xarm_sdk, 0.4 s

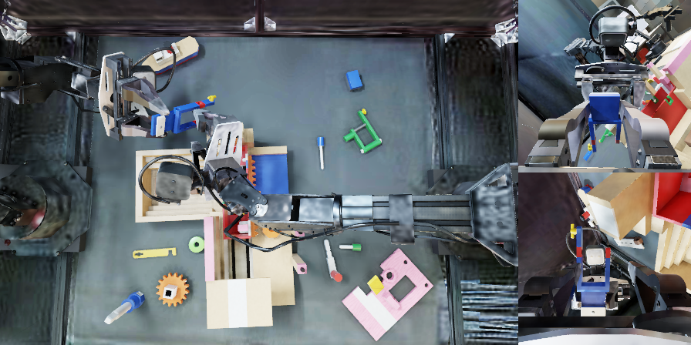R 135 108 172, 66 58 -48, -69 22 -69, 60. L 143 164 206, -43 -89 13, -69 23 -69, 33. Camera 0 1 699, 12 0 -99, 1 -100 0
right.set_servo_cartesian([134.7, 108.2, 171.5, -125.1, 33.1, -70.0])
right.set_gripper_position(837)
left.set_servo_cartesian([143.3, 164.3, 205.6, -79.4, -45.6, 146.5])
left.set_gripper_position(453)

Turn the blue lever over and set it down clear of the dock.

right.set_servo_cartesian([135.5, 106.7, 183.9, -124.6, 34.0, -70.2])
right.set_gripper_position(850)
left.set_servo_cartesian([143.5, 164.2, 205.5, -79.4, -45.6, 146.6])
left.set_gripper_position(0)
